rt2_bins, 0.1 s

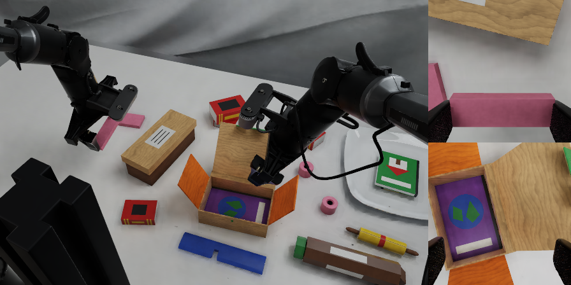R 335 -36 137, 14 37 -92, 98 -19 7, 91. L 346 312 89, 18 1 -98, -98 1 -18, 79. Camera -100 -86 616, 66 23 -72, 32 -95 0

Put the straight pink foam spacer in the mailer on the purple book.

0 136 116 129 128 128 109 10 129 112 135 125 126 129 80
